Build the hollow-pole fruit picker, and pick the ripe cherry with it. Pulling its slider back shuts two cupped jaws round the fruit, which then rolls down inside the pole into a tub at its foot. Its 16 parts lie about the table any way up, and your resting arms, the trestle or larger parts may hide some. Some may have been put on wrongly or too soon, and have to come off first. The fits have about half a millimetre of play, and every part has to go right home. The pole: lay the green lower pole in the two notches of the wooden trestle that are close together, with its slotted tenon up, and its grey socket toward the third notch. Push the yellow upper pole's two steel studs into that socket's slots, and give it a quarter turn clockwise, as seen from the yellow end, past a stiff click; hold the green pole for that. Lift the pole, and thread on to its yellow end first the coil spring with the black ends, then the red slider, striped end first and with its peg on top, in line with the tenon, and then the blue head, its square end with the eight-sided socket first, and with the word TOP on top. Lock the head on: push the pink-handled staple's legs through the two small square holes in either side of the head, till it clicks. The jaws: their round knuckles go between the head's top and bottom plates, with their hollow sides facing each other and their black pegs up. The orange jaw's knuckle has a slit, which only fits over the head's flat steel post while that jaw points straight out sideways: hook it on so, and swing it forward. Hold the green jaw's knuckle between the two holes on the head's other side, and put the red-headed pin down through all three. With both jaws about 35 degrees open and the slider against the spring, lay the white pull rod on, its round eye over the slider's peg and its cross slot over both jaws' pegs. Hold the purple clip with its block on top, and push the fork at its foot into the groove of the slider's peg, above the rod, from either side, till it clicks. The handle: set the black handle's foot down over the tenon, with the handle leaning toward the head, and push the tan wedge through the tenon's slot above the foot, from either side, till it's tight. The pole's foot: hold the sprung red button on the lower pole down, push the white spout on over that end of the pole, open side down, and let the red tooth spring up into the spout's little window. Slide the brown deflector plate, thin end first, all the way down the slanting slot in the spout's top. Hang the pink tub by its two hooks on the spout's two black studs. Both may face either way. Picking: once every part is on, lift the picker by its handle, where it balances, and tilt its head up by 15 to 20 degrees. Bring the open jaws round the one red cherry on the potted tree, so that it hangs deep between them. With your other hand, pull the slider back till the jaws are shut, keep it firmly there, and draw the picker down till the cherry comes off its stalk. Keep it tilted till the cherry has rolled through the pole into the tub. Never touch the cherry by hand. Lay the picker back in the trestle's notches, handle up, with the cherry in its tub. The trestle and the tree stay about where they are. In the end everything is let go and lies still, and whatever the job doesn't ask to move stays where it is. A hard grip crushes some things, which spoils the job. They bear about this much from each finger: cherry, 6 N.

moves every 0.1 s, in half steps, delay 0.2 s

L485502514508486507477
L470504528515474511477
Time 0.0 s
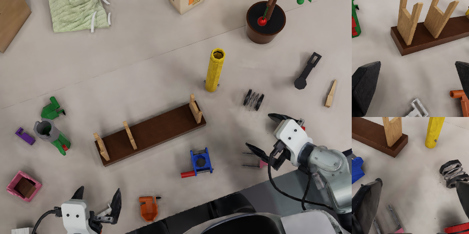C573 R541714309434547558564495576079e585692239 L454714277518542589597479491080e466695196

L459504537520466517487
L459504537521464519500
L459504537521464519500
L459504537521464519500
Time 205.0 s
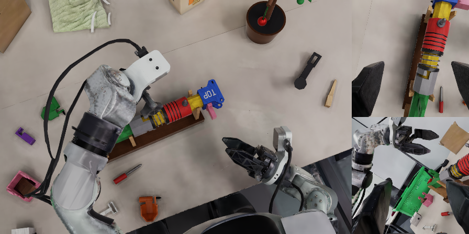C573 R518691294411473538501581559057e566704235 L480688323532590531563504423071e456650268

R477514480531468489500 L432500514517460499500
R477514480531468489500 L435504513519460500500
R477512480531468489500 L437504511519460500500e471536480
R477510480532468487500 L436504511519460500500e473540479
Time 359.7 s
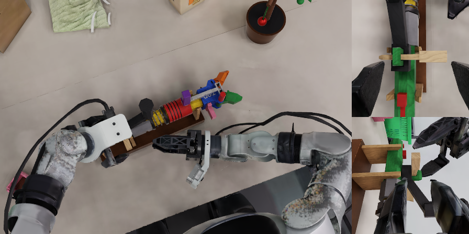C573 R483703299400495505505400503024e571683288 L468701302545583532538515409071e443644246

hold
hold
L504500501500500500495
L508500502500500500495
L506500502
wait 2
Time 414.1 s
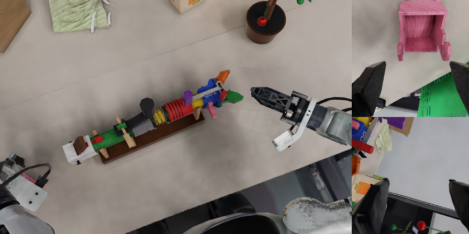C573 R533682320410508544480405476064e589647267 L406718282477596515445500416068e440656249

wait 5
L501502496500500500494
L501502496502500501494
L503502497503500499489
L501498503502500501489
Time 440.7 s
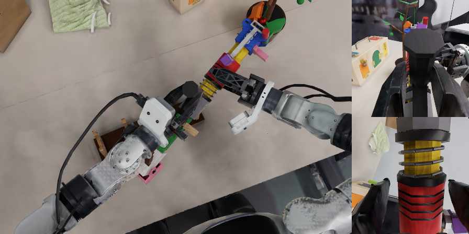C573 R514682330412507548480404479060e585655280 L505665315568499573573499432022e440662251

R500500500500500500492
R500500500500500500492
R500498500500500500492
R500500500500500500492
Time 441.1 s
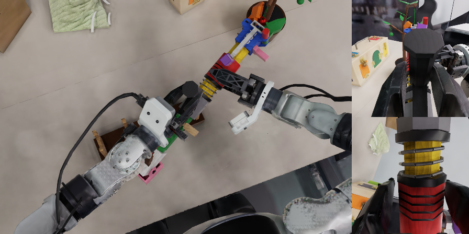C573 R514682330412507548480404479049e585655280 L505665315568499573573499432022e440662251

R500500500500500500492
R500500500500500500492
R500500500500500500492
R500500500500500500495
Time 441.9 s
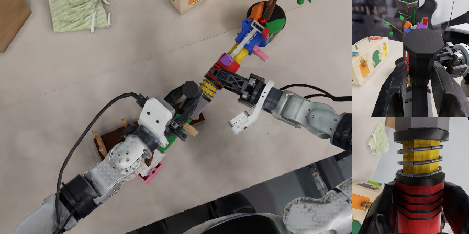C573 R514682330412507547481404479041e585655280 L505665315568499573573499432022e440662251

hold
R496504494 L502498501
R492504491 L501498503
R489506488 L503498503
R487510483 L503498503
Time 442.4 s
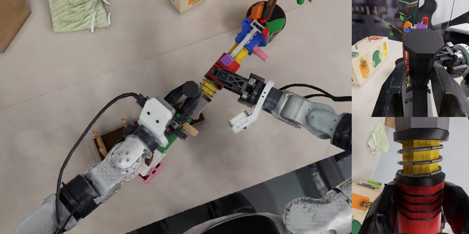C573 R514681330413506549481404478041e585655280 L505665316568499573573499432022e441662251

R483512480 L504498501
R480512477 L506498502
R482510477498494499500 L506496502
R484508478498492499500 L504496499
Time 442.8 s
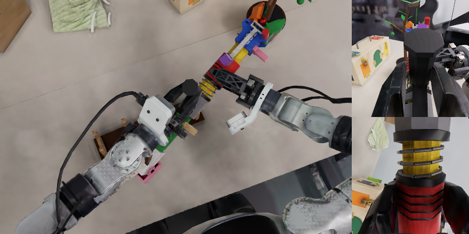C573 R513682330415506552480404478041e585656280 L505666317567500574574499433022e441662252

R484508478498490499500 L504496499
R484508478496490499500 L504496499
R484508478496490499500 L504496499
R484508478496490499500 L505496497
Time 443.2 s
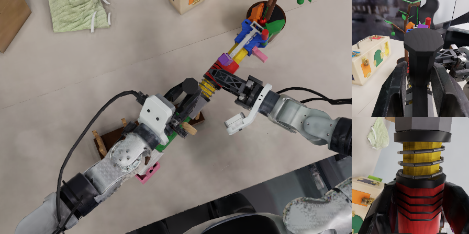C573 R513682330415506553480404478041e585656280 L505665317567500574574499433022e441662252

R486508479498490499500 L505496497
R486508479498490499500 L504496499
R482508477498488499500 L504496499
R481510475498488499500 L504494499
R481510475498488499500 L504496499
R481508475496490499500 L504496499
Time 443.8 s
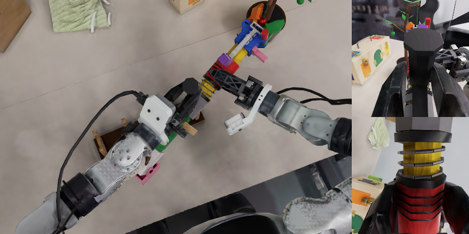C573 R513682330415506553480405478041e585656280 L505666317567500574574499433022e441662252

R483508475496488499500 L504494499
R483510475496488501500 L504494499
R483508475496488501500 L504494499
R483508475496488501500 L504494499
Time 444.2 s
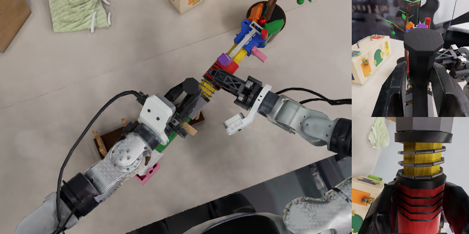C573 R513682330416506553479405478041e585656280 L505666317567500574574499433022e441662252

R483508475496488499500 L504494499
R483508475496488499500 L504494499
R480510472496488499500 L504494499
R478510472496488501500 L506494500
R478510472496488501500 L504494499
R480510470496488501500 L504494499
R480510470496486499500 L504494499
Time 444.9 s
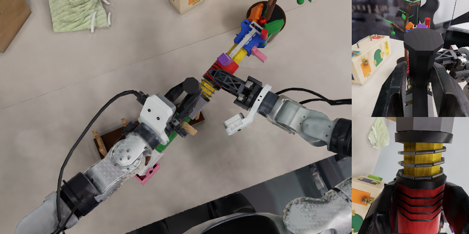C573 R513682330416506554479405478041e585656280 L505666317567500574574499433022e441662252

R480510470496486499500 L504494499
R480510472496486499500 L504494499
R480510472496486499500 L504494499
R480508472496486499500 L504494499
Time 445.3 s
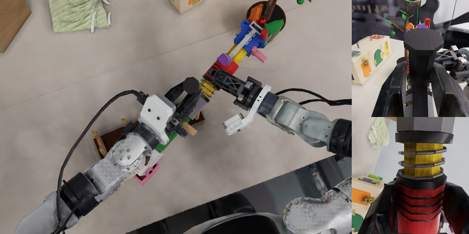C573 R513682330416506554479405478041e585656280 L505666317567500574574499433022e441662252

R480510472496486499500 L504494499
R480506470496486499500 L504496499
R478504470496486499500 L504496499
R478502470496486499500 L504498499503502497490
R476500469496486501500 L504498499
R476498469497486501500 L504498501
R474496469497486503500 L504500501
R474498469497484503500
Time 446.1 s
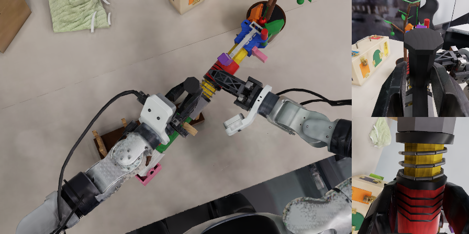C573 R513682330417507555478405479042e585656280 L505665317568499574574498432022e441663252

R474498469497484503500
R474498469497484503500 L503504499
R474498469497484503500 L503504499
R474498469497484503500 L503504499
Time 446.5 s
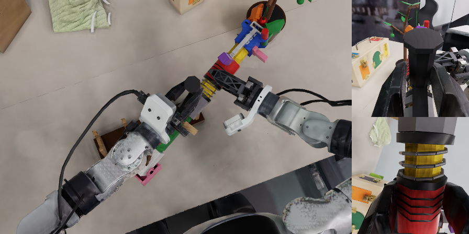C573 R513682330417507555478405479042e585656280 L506665317568498574574498432022e441663253

R474500469497484501500 L503504499
R474500469497484501500 L503504499
R474500469497484501500 L503504499
R478498472497484501500 L503506499503502499490
R479496474497486501500 L503508499
R482494477497486501500 L500508500
R487492487501492503500 L497510501502500501490
R491492489502492501500 L497514501
R492492491502494501500 L497516501
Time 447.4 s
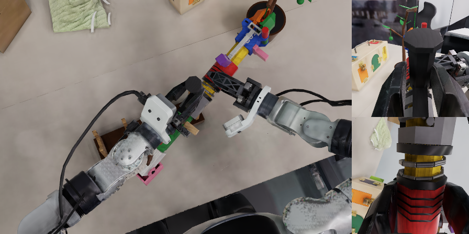C573 R513682329415509553477405479042e586655280 L506664317569495572573499431022e441664253

R492492491502494501500 L498516499
R490492491501494503500 L498516499
R490492491501494503500 L500516500
R490494491501494503500 L500516500
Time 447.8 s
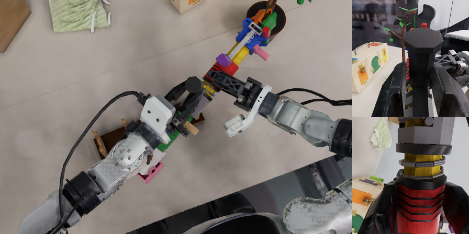C573 R513682329415509553477405479042e586655280 L506664317569493572572499431022e441665253

R490494491501494503500 L497516501
R490492491501494503500 L497514501
R492492491501494503500 L499512502
R492492493 L500510500
R494492494 L500508500
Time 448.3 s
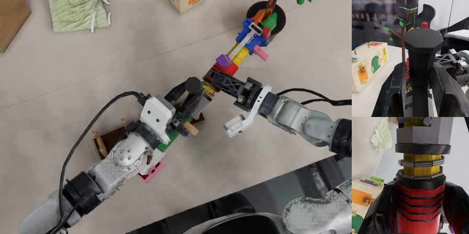C573 R513682329415510552477405480042e586655280 L506665317569493572572499431022e441665253

R494494494 L500508500
R494494494 L500508500
R494494494 L500506500
R492494493 L500506500
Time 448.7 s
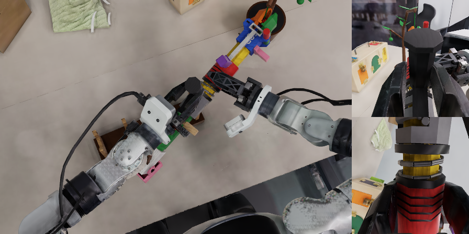C573 R513682329415510552477405479041e586655280 L506665317569494572572499431022e441665253

R490496492 L499506502
R487498489501494503500 L499504502
R485498487500494500500 L502504501
R487498487500494500500 L503504499
R487498487502494501500 L503504499
R489496488501494503500
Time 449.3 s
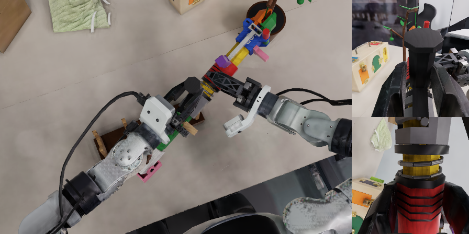C573 R512682329415510552476405480041e585655280 L506665317568494573573499431022e441665253

R489496488501494503500
R489496488501494503500
R489496488501494503500
R491496489501494503500
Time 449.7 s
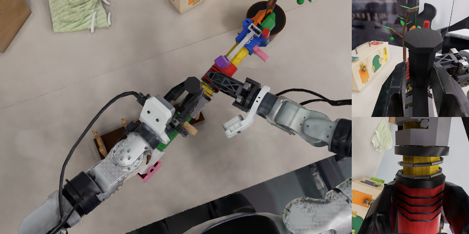C573 R512682329415510552477405480041e585655280 L506665317568494573573499432022e441665253

R491496489501494503500
R487498487501494503500
R486498485501494503500
R486502485502494501500 L502508501
R488508486502492501500 L502514501
R490512486502492501500 L503518499
R489514488501494503500 L503520499
R489512488501494503500 L504518499
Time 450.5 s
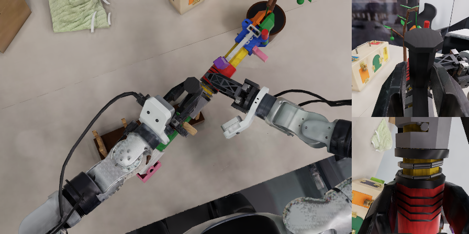C573 R512683328415510552477405480041e585656280 L505666317568494573573499432022e441665253

R491512489502494501500 L504518501
R491512489502494501500 L504518501
R491514489500494500500 L503520499
R490514486501492503500 L503520499
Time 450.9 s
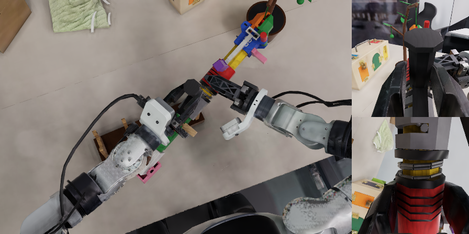C573 R512686328415510552476405480041e585658281 L505669317568494573573499432022e441667253

R491512489501492503500 L504518499
R491512489502494501500 L504518499
R491512489502494501500 L503518499
R490508486502494501500 L503514499
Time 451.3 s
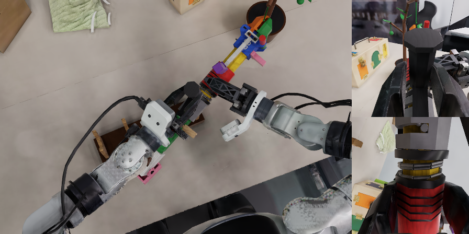C573 R512688328415510552476405480041e585659282 L505671317568494573573499432022e442668253

R491502489501494503500 L504508499
R491498489501494503500 L504504499
R491498489501494503500 L504504499
R489498488501494503500 L504504499
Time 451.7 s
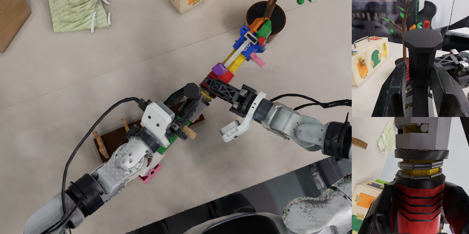C573 R512690328415510552476405480041e584659282 L505673317568494573573499431022e442669253

R489498488501494503500 L504504499
R489498488501494503500 L504504499
R492498487502492501500 L503504499
R492498487502492501500 L504504499
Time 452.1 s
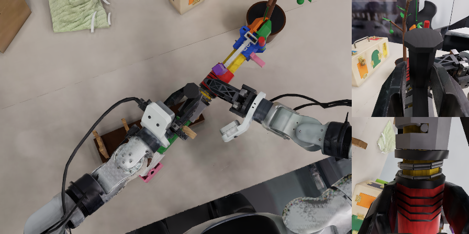C573 R512690328415510552476405480041e584660282 L505673317568494573573499432022e442669253

R490498486501492503500 L504504499
R489498488501494503500 L503504499
R489498488502494501500 L503504499
R489498488502494501500 L503504499
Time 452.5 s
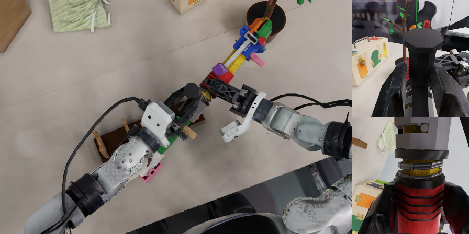C573 R512690328415510552477405480041e584660282 L505673317568494573573499431022e442669253

R492498487502494501500 L502504501
R492498487501494503500 L503506499
R489498488501494503500 L503506499
R489498488501494503500 L503504499
R496498494
R499498497500496500500 L502502501
R502498501 L500502500
R504496506 L500500500
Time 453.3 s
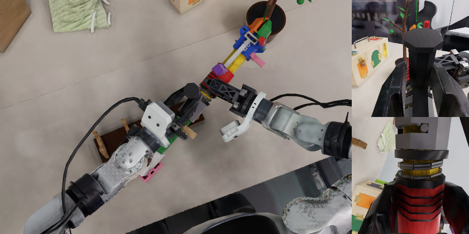C573 R512690328415509551477405479041e584660282 L505673317568494573573500431022e442669253

R509496511500502500500 L500498500
R512496514
R512496514
R511496512
